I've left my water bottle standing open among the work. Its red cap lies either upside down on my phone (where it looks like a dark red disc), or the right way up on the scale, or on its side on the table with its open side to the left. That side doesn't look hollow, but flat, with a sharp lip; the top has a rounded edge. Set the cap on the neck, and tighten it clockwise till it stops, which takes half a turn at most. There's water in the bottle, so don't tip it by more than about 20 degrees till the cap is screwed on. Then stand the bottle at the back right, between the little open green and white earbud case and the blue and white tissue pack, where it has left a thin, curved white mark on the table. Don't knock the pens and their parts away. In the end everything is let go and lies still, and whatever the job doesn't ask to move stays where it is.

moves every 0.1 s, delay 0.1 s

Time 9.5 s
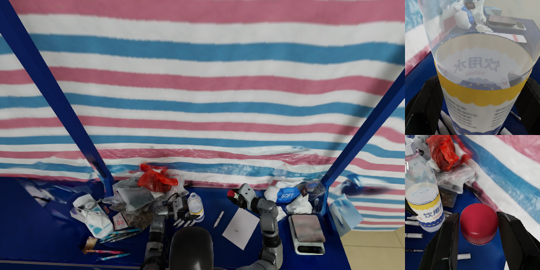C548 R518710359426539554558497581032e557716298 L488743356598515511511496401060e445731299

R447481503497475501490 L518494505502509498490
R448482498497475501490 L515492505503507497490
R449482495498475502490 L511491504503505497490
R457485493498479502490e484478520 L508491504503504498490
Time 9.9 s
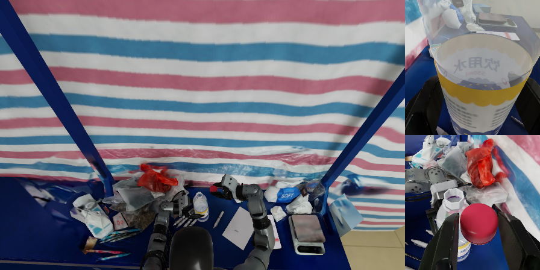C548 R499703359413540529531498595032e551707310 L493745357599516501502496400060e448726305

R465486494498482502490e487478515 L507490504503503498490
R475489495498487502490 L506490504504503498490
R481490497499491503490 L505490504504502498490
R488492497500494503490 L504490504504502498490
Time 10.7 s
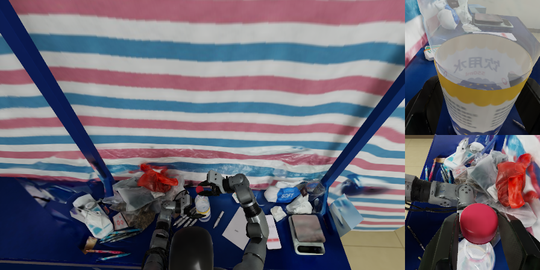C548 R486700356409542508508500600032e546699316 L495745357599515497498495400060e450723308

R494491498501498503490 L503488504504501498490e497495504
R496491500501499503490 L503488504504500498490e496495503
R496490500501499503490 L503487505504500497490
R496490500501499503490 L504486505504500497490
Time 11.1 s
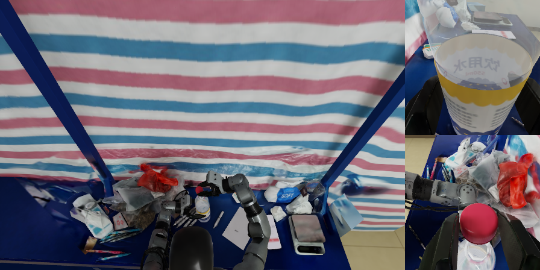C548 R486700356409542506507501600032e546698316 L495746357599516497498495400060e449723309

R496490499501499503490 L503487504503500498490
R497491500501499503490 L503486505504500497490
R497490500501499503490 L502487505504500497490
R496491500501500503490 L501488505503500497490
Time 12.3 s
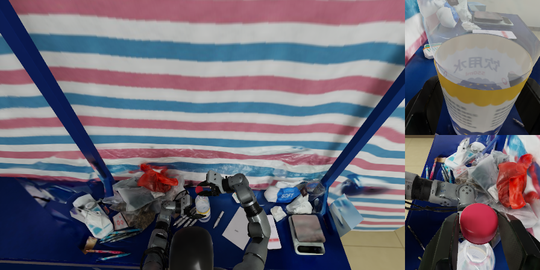C548 R486700356409542507508500600032e546698316 L495746357599516497498495400060e449723308

R497491500501500503490 L503486505504500497490
R498492500500500503490 L502487505503500497490
R497493499 L502487505503500497490
R497493499 L502487505503500497490
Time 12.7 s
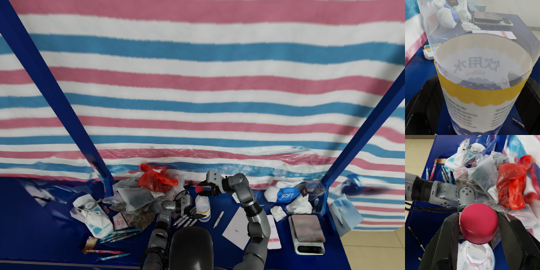C548 R486699356409541507508501600032e546698316 L495746357599516497498495400060e449723309

R497493499 L502486505504500497490
R497493499 L502486505504500497490
R497493499 L502489504503500498490
R497493499 L501490504503500498490
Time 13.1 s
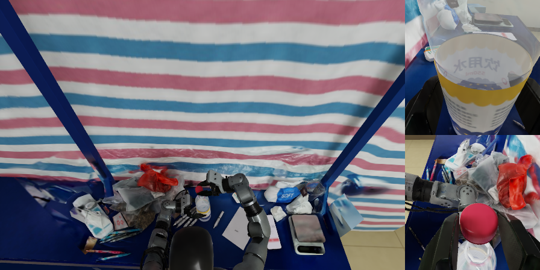C548 R486699356409541507508501600032e546698316 L496745357599516497498496400060e449723309

R497493499 L501491504503500498490
R498495499 L501491504503500498490
R499497500 L501491503503500498490
L502491503503500498490
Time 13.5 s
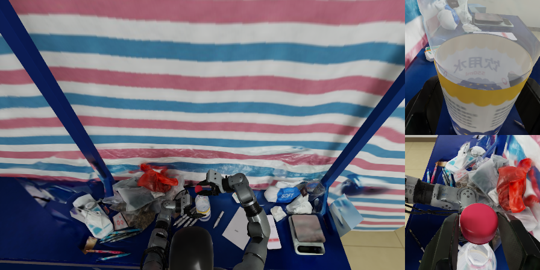C548 R485698356408540507507501600032e546698316 L495745357599516497498496400060e449722309

L502490503503500498490
L501492503
L501492503
L500493503
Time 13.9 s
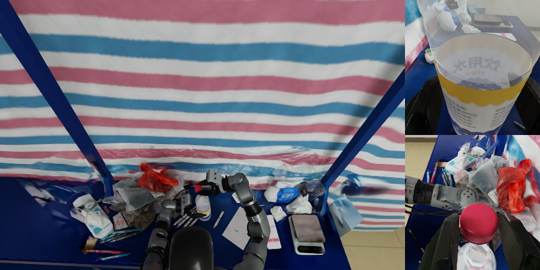C548 R485698356408539507507500600032e546698316 L496744357599515497497497400060e449722309

L500493503
R500501500 L501493503
R501502500 L501493503
R501504500 L500493503
R502506500 L500494503
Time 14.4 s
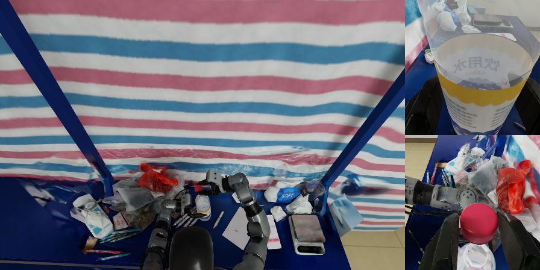C548 R485698356408539507507500600032e546698316 L496744357599515497497497400060e449722309

R503507500 L500494503
R503506500 L500494503
R503506501e506498497 L501492503
R502505501e506497497 L501492503
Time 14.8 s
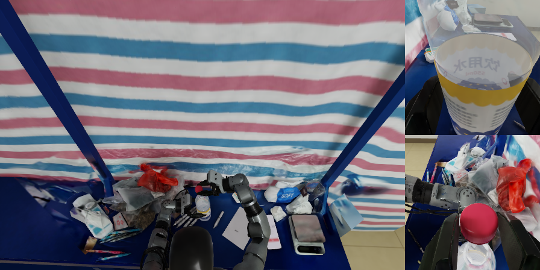C548 R486699356408539507507500600032e547699316 L496744357599516497497497400060e449723309

R502506500 L501493503
R501505499 L500494503
R503505500 L500494503
R504507501 L500493503
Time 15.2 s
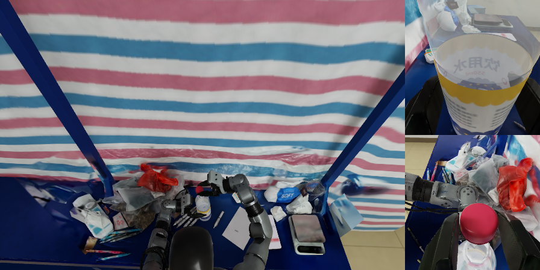C548 R486700356408539506507500600032e548698315 L496744357599516497497497400060e449723309

R503506501 L501493503
R503506501 L501493503
R504507501 L500493503
R504506501 L501493503
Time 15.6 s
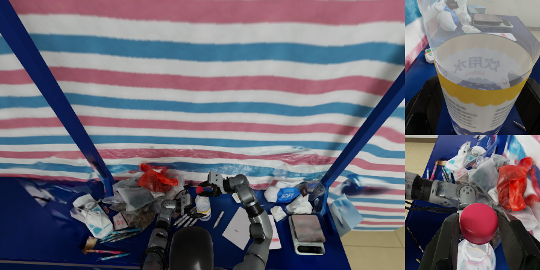C548 R486701356408538506507500600032e548699315 L496744357599515497497497400060e449723309

R503505501 L501493503
R503504501 L501493503
R503504501e504497498 L501493503
R503504501 L500493503
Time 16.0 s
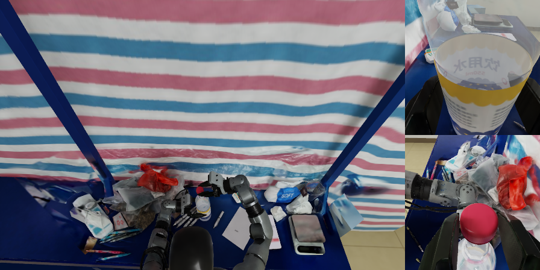C548 R487702356408539506507500600032e548699315 L496744357599515497497497400060e449723309

R502503500 L501493503
L501493503
L500493503
L501493503
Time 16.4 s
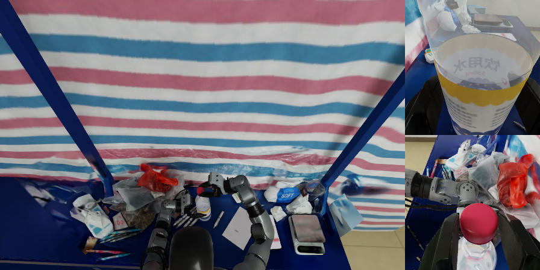C548 R487702356408539506507501600032e549699314 L496744357599515497497497400060e449723309

L501493503
L500493503
L500493503
L501493503
L501493503
L500493503
L500493503
L500494503
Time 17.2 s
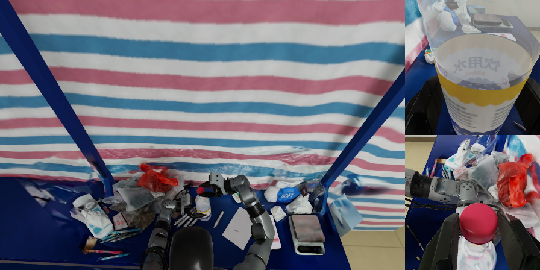C548 R487702356408539506507500600032e549698314 L496744357599515497497497400060e449723309

L500494503
L500493503
L501493503
L501493503
L500493503
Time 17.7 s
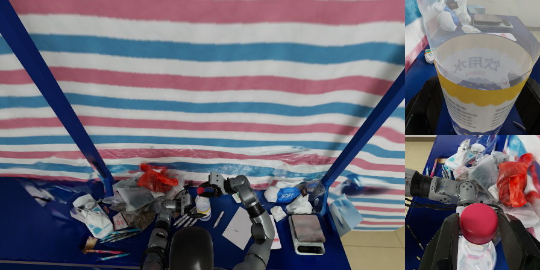C548 R487703356408539506507501600032e549699314 L496744357599515497497497400060e449723309

L500493503
L501493503
L501493503
R500501500 L501493503
R500503500 L500493503
R500504500 L500494503
R500504500 L500494503
R500503500 L501493503
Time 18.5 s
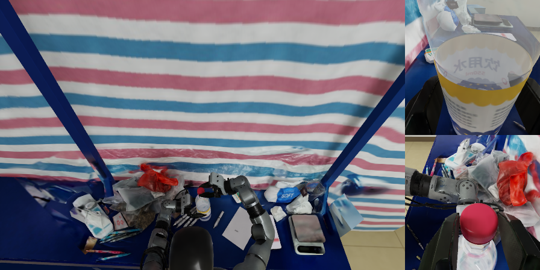C548 R487704356408539506507501600032e549699314 L496744357599516497497497400060e449723309

R500504501 L501492503
R499504501 L501492503
R499505501 L500493503
R500506501 L500493503
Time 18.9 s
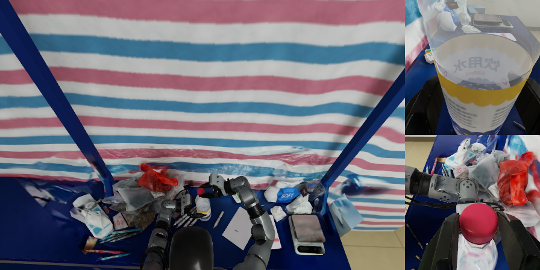C548 R487704356408539506507500600032e550700314 L496744357599515497497497400060e449723309

R500505501 L501493503
R500505501 L501493503
R499505501 L500493503
R499506501 L500494503
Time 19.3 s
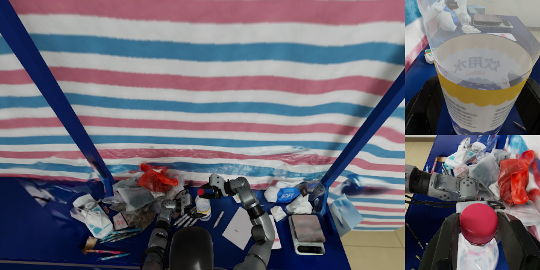C548 R488706356408539506507501600032e550700313 L496744357599515497497497400060e449723309

R499505501e502499499 L500494503
R499505501e503498499 L500494503
R499505500 L501492504
R498502500 L501492503
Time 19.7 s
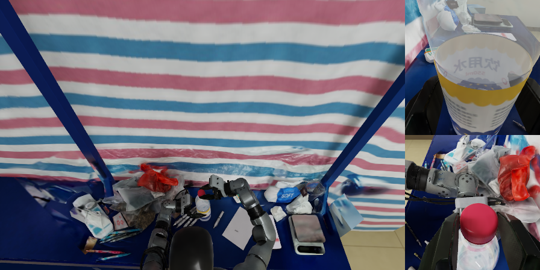C548 R488708356408540507507501600032e550701313 L496744357599516497497497400060e449723309

R499503500 L501493503
R499504500 L501492503502500498490
R499504500 L502492503
R499504500 L502492503
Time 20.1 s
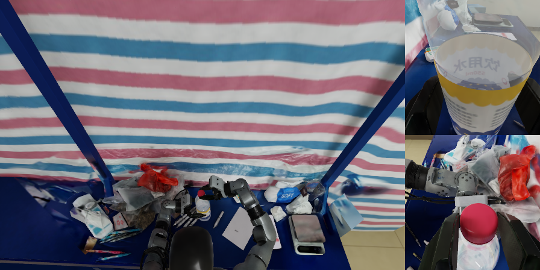C548 R488709356408539507507500600032e551701313 L496744357599516497497497400060e449723309

R499505500 L502491504503500498490
R499505500 L502491504503500498490
R499505500 L501491504503500498490
R499504500 L502491503502500498490
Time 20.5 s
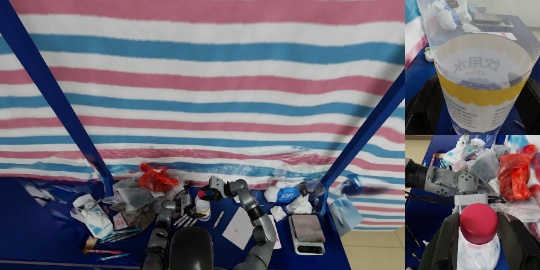C548 R488710356408539507507500600032e551702312 L496745357599516497497497400060e449722309

R499505500 L502491503502500498490
R499506500 L502490504503500498490
R500500500 L502490504503500498490
R500500500500500500490 L502490504503500498490
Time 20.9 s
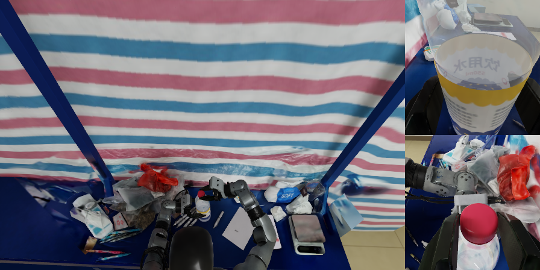C548 R488710356408538507508499600032e551702312 L495745357599516497497496400060e449722309

L502490504503500498490
L502490504503500498490
L502490504503500498490
R500501501500506500490 L502490505503492498490
R500501501500513499490 L502490506503485498490
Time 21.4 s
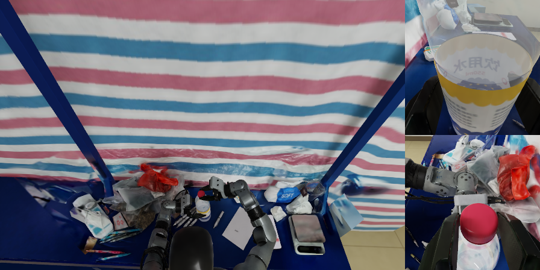C548 R488711357408538509509499600032e552703311 L495745358599516499500496400060e448724307

R500502500499517499490 L502489506503481498490
R500499500499518500490 L502487507504480498490
R500500500499517500490 L501487507504479499490
R500500500499517500490 L500487507504479499490
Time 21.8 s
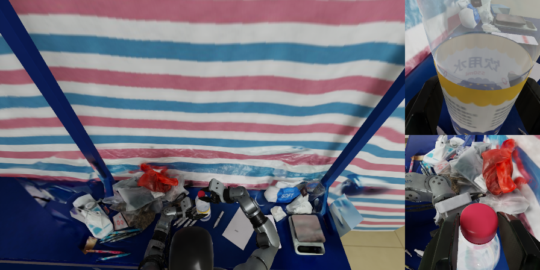C548 R488711357412539526528499596032e554705309 L495746358597516520521496402060e445731299

R500500500499518500490 L499488507504479499490
R500500500499518500490 L499489507504479499490
R500501499499518500490 L499490506504479499490
R500501499499517500490 L498490506504478500490
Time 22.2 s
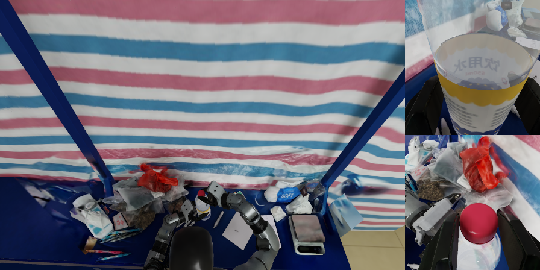C548 R488711359420539545549499587032e553709307 L494745359588517545546497411060e445735290

R501501499499517500490 L497491506504478500490
R501501499499517499490 L497492505504479500490
R502502499499517499490 L497494504503479501490
R502503499499517499490 L496495503502479501490
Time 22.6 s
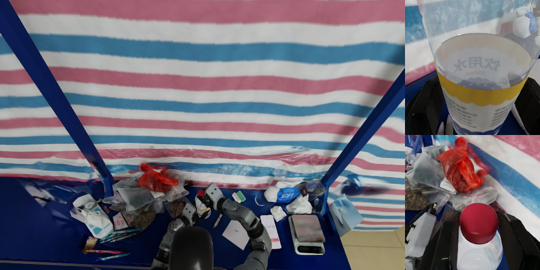C548 R489711360432538562567499574032e548714308 L493744360574516566567498426060e449739284

R502502499499517499490 L496494502503479501490
R502502498499517498490 L496495502503478502490
R500500500500500500490 L500500500500500500490
R500500500500500500490 L500500500500500500490
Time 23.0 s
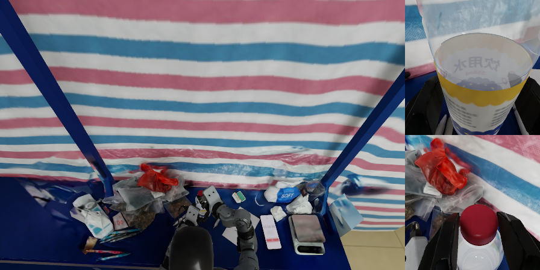C548 R490710360444539573580501560032e537719309 L493744359558517580581499441060e454740279

R498501501
R498502499 L498495501502495498490
R499502498 L499495500
R498502498 L498495501502498500490
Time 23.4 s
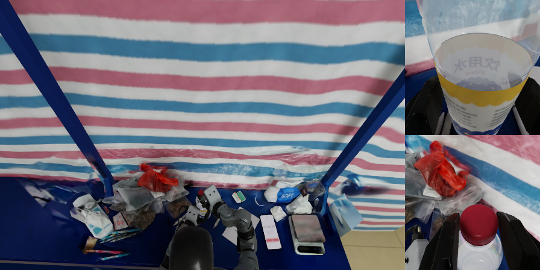C548 R490710361445537574581502559032e537719309 L493745359559518578580497440060e454740279

R498503498 L499494501502498500490
R498503498 L499494501502498500490
R498503498 L499494501503498500490
R497504498 L499493501504499499490
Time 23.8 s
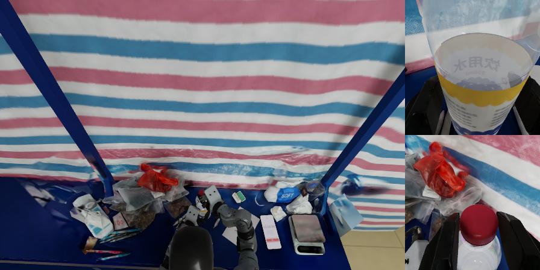C548 R491709361445537575581501559032e537719309 L493746359559520579581497441060e454740279

R497504498 L500492501504499499490
R497504498 L500492501504500499490
R497504498 L500492500503499499490
R497504498 L500492500503499499490
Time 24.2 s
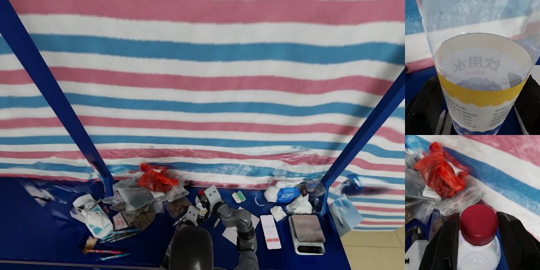C548 R490709361445537575581501559032e537719309 L493746359558520579581497441060e454740279

R497505498499496498490 L500491501504502499490
R497507498499493497490 L501490501505506500490
R497508498499491497490 L501489502505507500490
R497509499499491497490e526490495 L502487502505508498490
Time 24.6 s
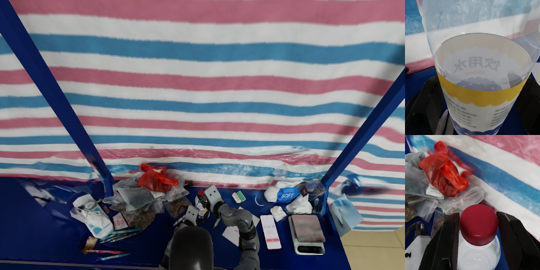C548 R490709360441537572578501563032e540718309 L492746359561520577579499438060e453740280

R497510498499491497490e526489494 L502486502505508498490
R496512497498491498490 L501487503506508498490
R496511498497491499490 L499488504505507498490
R497510498498490498490 L499491503504507499490
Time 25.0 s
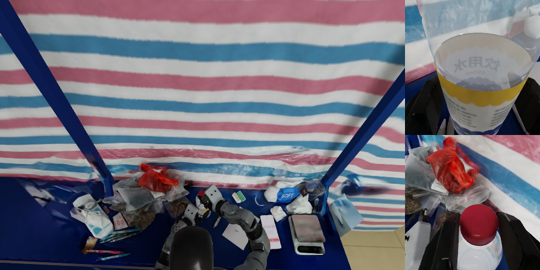C548 R490711360436538567571498570032e548714307 L493744360569518570571500430060e450739283

R498511498498491497490 L500489503504507499490
R498510498498494497490 L500488503505504498490
R498510498497497498490 L501488503505501497490
R499510497496498498490 L501487503505500497490
